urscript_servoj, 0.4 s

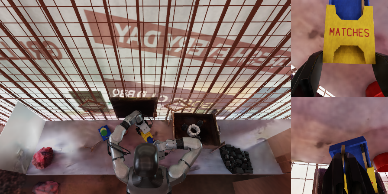R joints -94 -59 77 -42 -30 -13 74, 210 -37 121, 31 17 -94, -32 95 6, 3. L joints -107 39 -97 37 -37 -22 -86, 296 40 133, -28 -27 -92, -61 79 -4, 60. Camera -89 0 1191, 54 3 -84, 4 -100 -2
servoj([-1.6369, -1.0211, 1.3446, -0.7291, -0.5169, -0.2242, 1.2892]) # right
rq_move(247) # right
servoj([-1.8710, 0.6782, -1.6922, 0.6541, -0.6416, -0.3856, -1.4955]) # left
rq_move(68) # left

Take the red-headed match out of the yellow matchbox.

servoj([-1.6349, -1.0550, 1.3234, -0.6110, -0.4230, -0.2304, 1.2608]) # right
rq_move(255) # right
servoj([-1.8363, 0.7870, -1.6891, 0.6215, -0.6854, -0.3283, -1.4263]) # left
rq_move(89) # left
